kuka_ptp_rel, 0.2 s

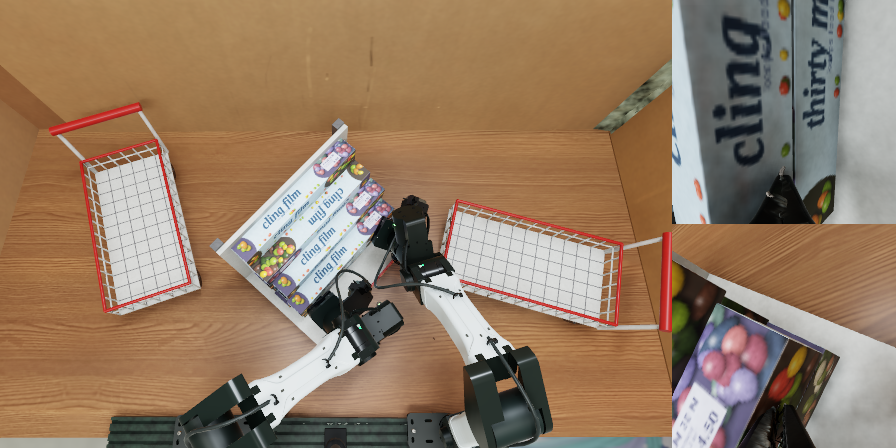R joints 17 103 62 -7 -1 38, 447 -117 100, 65 20 -74, -20 -89 -42, 0. L joints -56 107 71 -55 -42 -10, 272 36 88, 55 38 -74, -52 -54 -66, 0. Camera 151 2 988, 32 0 -95, -1 -100 0

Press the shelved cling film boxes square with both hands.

R: PTP_REL {A1 -0.84, A2 -1.31, A3 -2.34, A4 0.72, A5 -0.53, A6 -0.59}
L: PTP_REL {A1 -1.65, A2 0.99, A3 0.54, A4 -0.81, A5 0.20, A6 -2.26}
